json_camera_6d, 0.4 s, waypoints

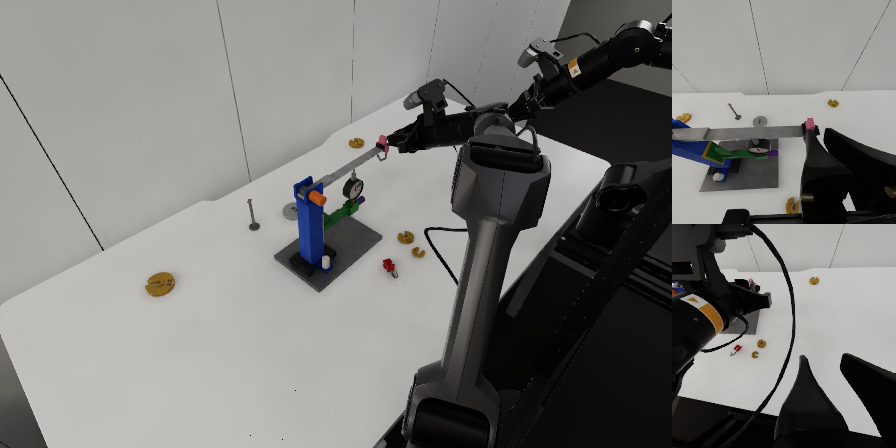R 347 -219 812, -56 31 77, 60 -48 64, 39. L 126 -181 850, -64 -6 76, 69 -48 54, 17. Camera 686, 0 -72 -69
{"right": {"position": [0.347, -0.219, 0.812], "rotation": [-0.571, -0.817, -0.083, 0.600, -0.484, 0.636], "gripper": 0.039}, "left": {"position": [0.126, -0.181, 0.850], "rotation": [-0.338, -0.874, -0.350, 0.685, -0.484, 0.545], "gripper": 0.017}}

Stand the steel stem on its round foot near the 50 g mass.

{"right": {"position": [0.347, -0.219, 0.812], "rotation": [-0.572, -0.816, -0.082, 0.600, -0.485, 0.636], "gripper": 0.040}, "left": {"position": [0.127, -0.181, 0.843], "rotation": [-0.348, -0.869, -0.352, 0.683, -0.493, 0.540], "gripper": 0.018}}
